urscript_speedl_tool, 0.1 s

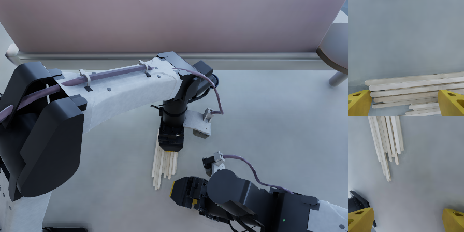R 24 522 47, -68 71 19, 68 71 -20, 65. L -5 538 212, -3 99 -14, -8 -14 -99, 66. Camera 556, 0 89 45, 100 1 0

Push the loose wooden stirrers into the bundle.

speedl(in_tool([0.000, 0.000, 0.000, 0.00, 0.00, 0.00]), a=5) # right
rq_move(77) # right
speedl(in_tool([0.001, -0.041, -0.016, 0.00, 0.00, 0.00]), a=5) # left
rq_move(78) # left
